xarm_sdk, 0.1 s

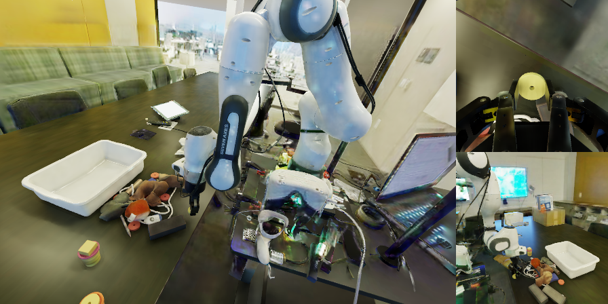R 369 190 47, 1 1 -100, -47 88 0, 38. Camera 183 647 634, 16 -83 -53, -95 -28 15
arm.set_servo_cartesian([369.2, 190.0, 47.1, 179.8, 1.0, -151.9])
arm.set_gripper_position(367)

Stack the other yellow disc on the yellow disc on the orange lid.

arm.set_servo_cartesian([374.4, 231.8, 73.2, 179.9, 0.0, -152.7])
arm.set_gripper_position(1)
